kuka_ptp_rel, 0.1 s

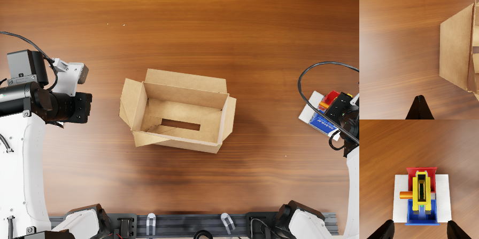R joints -24 67 50 -34 8 9, 284 -395 170, 51 -36 -78, -59 -81 -1, 48. L joints 13 77 73 -70 19 18, 280 256 206, 31 -27 -91, -18 -96 22, 0. Camera 29 37 896, 30 -1 -95, -1 -100 0

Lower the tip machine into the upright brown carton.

R: PTP_REL {A1 -0.11, A2 0.72, A3 -0.23, A4 0.58, A5 -0.10, A6 -0.01}
R: GRIP(48.6)
L: PTP_REL {A1 0.13, A2 0.03, A3 0.03, A4 -0.03, A5 0.04, A6 0.14}
